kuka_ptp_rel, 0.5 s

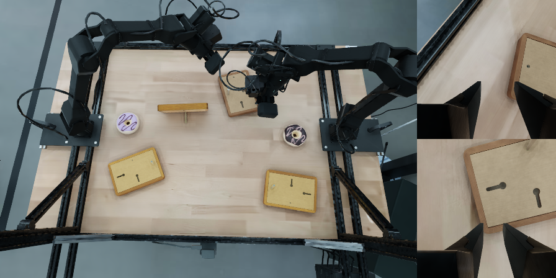R joints -21 90 56 -43 -5 -22, 103 -166 75, 0 24 -97, 100 0 0, 19. L joints 33 123 95 -27 10 -3, 264 -14 82, 14 -55 -82, -86 -48 17, 33. Camera -299 -6 884, 30 1 -95, 2 -100 -1

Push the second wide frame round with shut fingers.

R: PTP_REL {A1 5.26, A2 1.91, A3 -0.95, A4 0.38, A5 2.00, A6 4.64}
R: GRIP(8.0)
L: PTP_REL {A1 -1.44, A2 7.36, A3 9.97, A4 -7.13, A5 -0.43, A6 -0.51}
L: GRIP(10.5)
